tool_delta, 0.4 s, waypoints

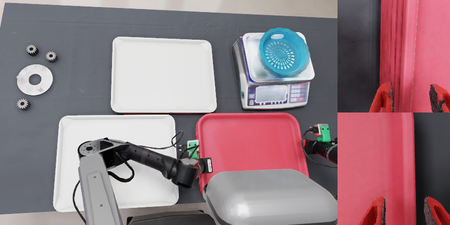R 674 914 161, -1 88 47, 100 0 4, 24. L 238 919 70, 45 87 20, 89 -46 5, 24. Camera 1010, 12 95 28, 99 -13 0

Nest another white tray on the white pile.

R594372513515491505501 L632404476515506505501
